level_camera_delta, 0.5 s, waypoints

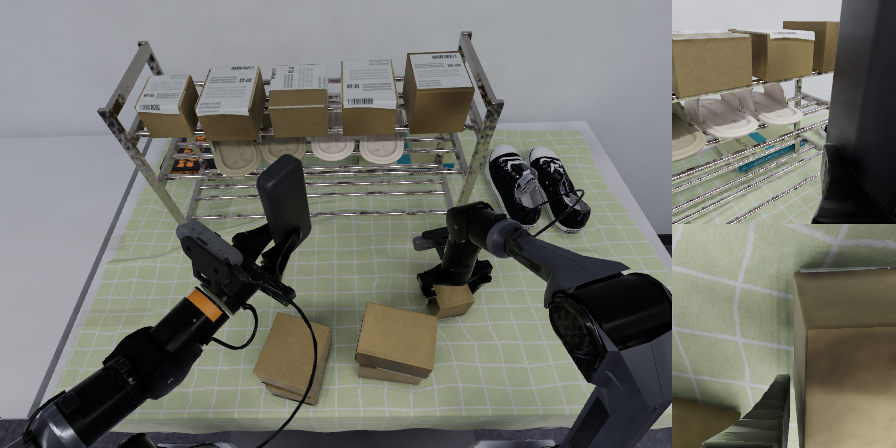R 214 707 318, 4 99 -16, 98 0 22, 87. L -85 412 281, 61 1 79, 79 0 -61, 24. Camera 749, -3 82 58, 100 3 0

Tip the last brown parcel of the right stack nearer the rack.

R498499503502499501499 L500500500500500500476
